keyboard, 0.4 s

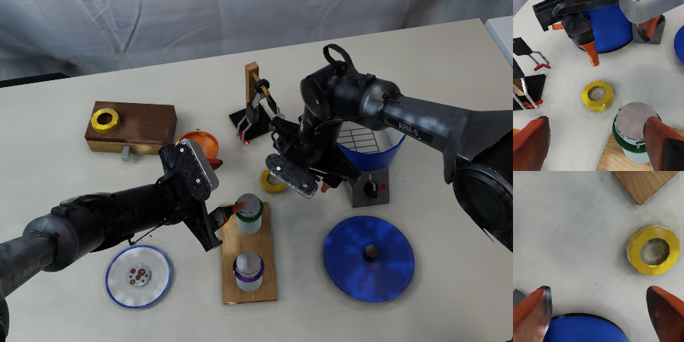R 86 668 399, -3 100 3, -78 -5 62, 65. L -49 618 343, 66 54 52, 46 25 -85, 65. Camera 743, 0 86 52, 100 0 0

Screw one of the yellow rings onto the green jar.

R> a41 f26 w19 k1 q3 L> a13 f33 s12 k5 e7 l8
